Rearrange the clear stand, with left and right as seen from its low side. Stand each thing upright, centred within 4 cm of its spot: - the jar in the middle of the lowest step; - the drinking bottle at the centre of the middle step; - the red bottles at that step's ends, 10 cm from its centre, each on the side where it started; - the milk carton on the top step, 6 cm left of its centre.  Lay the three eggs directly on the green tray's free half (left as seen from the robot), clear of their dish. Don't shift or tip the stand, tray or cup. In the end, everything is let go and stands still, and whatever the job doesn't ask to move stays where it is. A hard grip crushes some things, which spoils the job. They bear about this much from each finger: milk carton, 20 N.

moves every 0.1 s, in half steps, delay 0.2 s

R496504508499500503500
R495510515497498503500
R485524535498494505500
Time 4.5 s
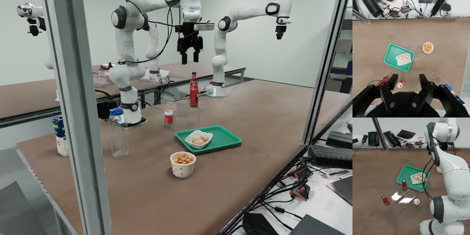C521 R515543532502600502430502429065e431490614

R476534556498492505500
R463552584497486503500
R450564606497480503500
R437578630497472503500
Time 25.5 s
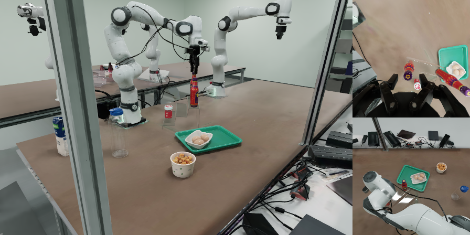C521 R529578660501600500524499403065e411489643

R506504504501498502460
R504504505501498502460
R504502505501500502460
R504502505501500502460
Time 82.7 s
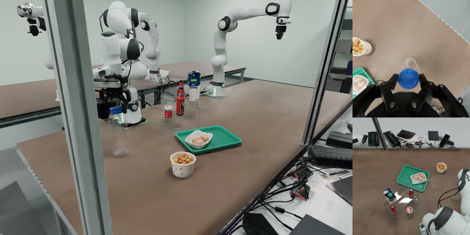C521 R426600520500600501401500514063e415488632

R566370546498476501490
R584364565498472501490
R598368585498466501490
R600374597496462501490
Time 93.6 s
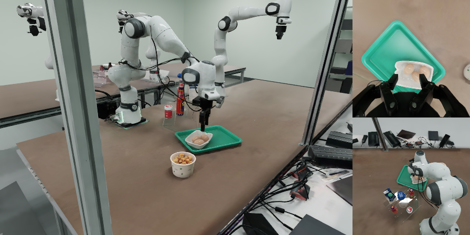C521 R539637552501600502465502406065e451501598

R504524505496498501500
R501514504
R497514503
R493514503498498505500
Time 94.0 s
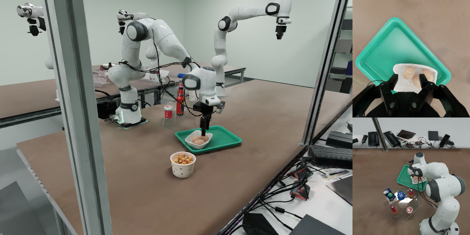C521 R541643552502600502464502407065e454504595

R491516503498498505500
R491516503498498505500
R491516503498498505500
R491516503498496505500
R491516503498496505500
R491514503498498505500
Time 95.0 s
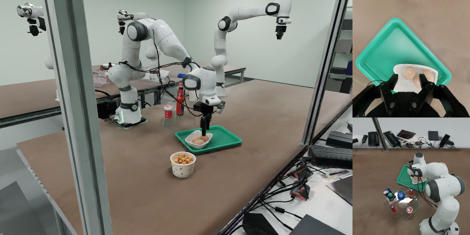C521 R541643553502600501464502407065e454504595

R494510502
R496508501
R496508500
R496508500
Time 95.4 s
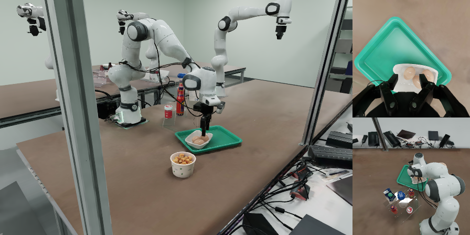C521 R541644553501600501465501406065e455504595

R496508500
R496508500
R496506501
R498504501
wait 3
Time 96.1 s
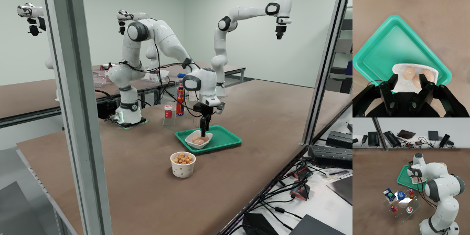C521 R540645553500600500465500406065e455504595

R501502497500504500485
R505504496500508500485
R505514496500508500487
R506522498500508500494
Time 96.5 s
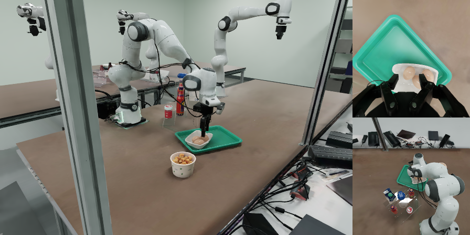C521 R540645553500600500464500407059e455505595

R507532497
R507538497
R507538497
R509536495
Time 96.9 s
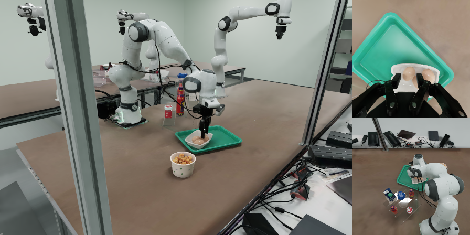C521 R540647553499600500461500408049e456506594

R507524497
R506512498
R506504498
R505500496
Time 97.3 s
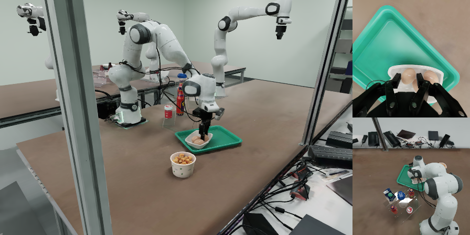C521 R539653553499600501461500408048e458508593

R505498496
R505498496
R506498498
R506498498
R506498498
R506498498
R505498496
R505498496
R503500497
hold
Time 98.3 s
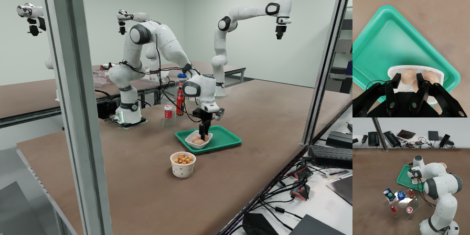C521 R540653553500600500460500408048e458508593

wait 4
R502500499500500500460
R502500499500500500460
R502500499500500500460
R502500499500500500460
R502500499500500500460
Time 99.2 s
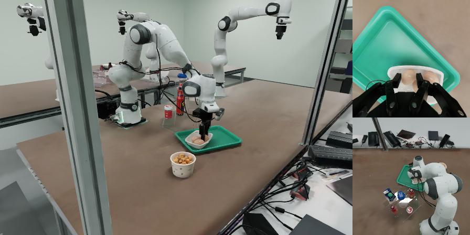C521 R540653553500600500460500408046e458508593

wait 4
R500492500
R497484503
R495462504
R493442505
R499430509
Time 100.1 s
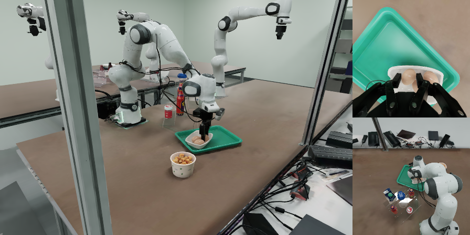C521 R540652552500600500460500408046e458508593

R503424518
R525434533
R547444546
R579460562
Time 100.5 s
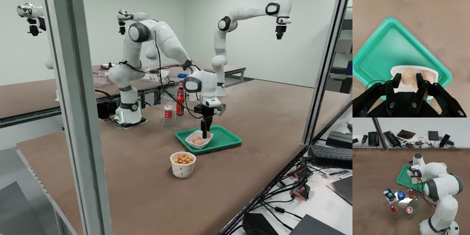C521 R542645552501600498461499408046e457505595

R603470570505500502490
R608490571506500504490
R605508563506502504490
R581532547506502504490
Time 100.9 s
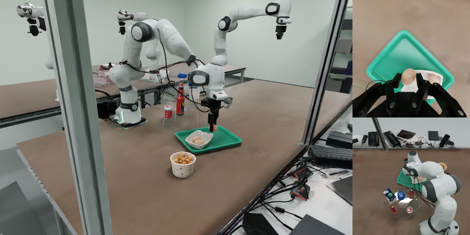C521 R554638559502600497461498408046e459506598

R562550530506502504490
R537558514504500505490
R520556503504500505490
R510548498
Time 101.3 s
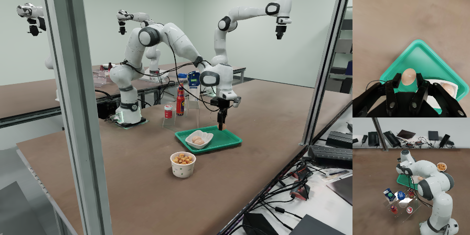C521 R567642568502600499461500408046e467511598

R505538496
R505528496
R504522499
R504516499
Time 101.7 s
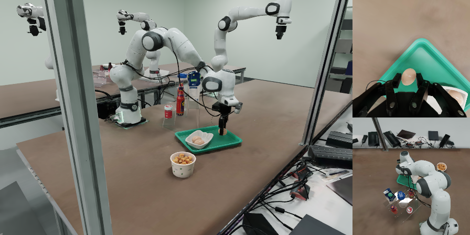C521 R568649568500600500461500408046e471516596

R504514499
R502512499
R502512499
R502510499
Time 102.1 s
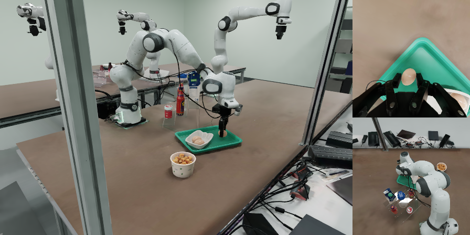C521 R569652568500600500461500408046e472518595

R502510499
R496506500
R489504498
R489502498
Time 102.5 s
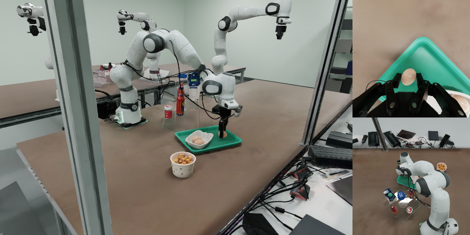C521 R569653568500600501461500408046e473519595

R489500500
R490500502
R490500502
R490500502
R490500502
R490500502
R490500502
R490500502
R490500502
R490500502
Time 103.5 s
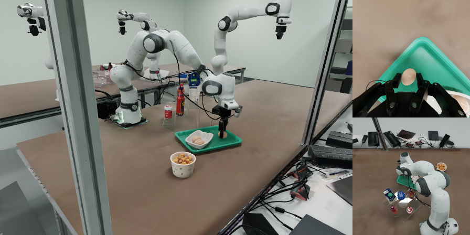C521 R569654567500600500461500408046e473519595

R490500502
R493500503
R496500501
hold
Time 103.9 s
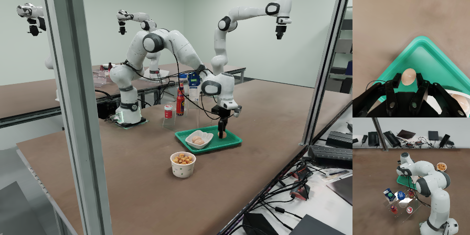C521 R568654567500600500461500408046e472518595

hold
hold
R501500502500500500514
R501500502500500500510
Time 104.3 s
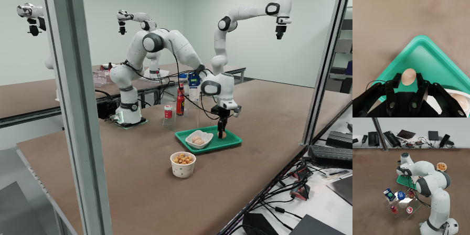C521 R567654567500600500461500408046e472518595

R501500502500500500510
R503500501500500500506
R508494499
R509494497
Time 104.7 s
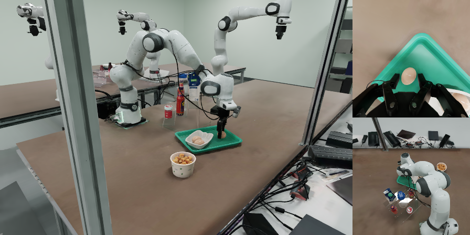C521 R566654568499600501461500408056e472518595

R509494497
R509494497
R509494497
R509494497
R509494497
R509484497
R509474497
R508448499
R504426500
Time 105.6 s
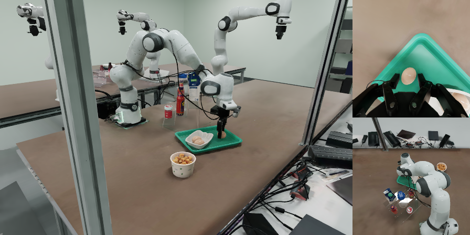C521 R567654568500600500461500408056e472517595

R491416499501504502506
R477414500503508503506
R442426487503518503507
R410440476506526504500
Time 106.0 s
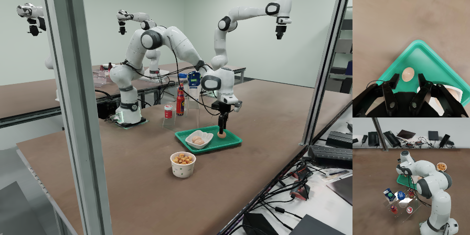C521 R568645566501600498460499408060e469514597

R366456460506540504500
R336464448506552504500
R326476445503554503500
R332486450503554501500
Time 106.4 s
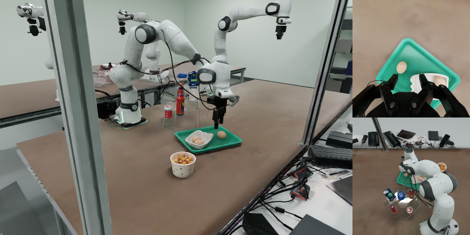C521 R558636559501600499448500414065e461507599

R366504460502544499500
R396518468503534501500
R437540485502524499500
R467558497502518499500
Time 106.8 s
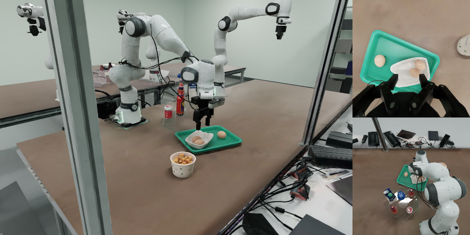C521 R534634548499600500430499429065e451500601

R490558508502512499500
R502554510502508499500
R507538512501504497500
R506524515499504496500
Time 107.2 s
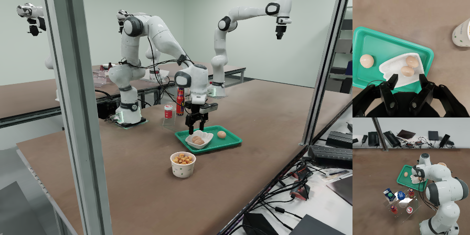C521 R527641546498600500424499435065e450500600

R506514515
R505508513
R506504511
R505502507
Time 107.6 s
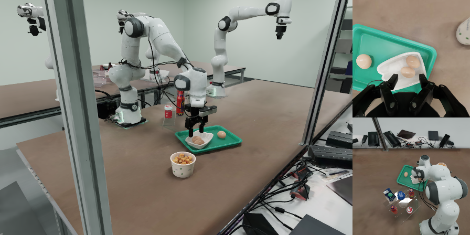C521 R527644547499600500424500435065e451501599

R505502507
R505502507
R505502507
R505502507
R505502507
R502502506
R501502504
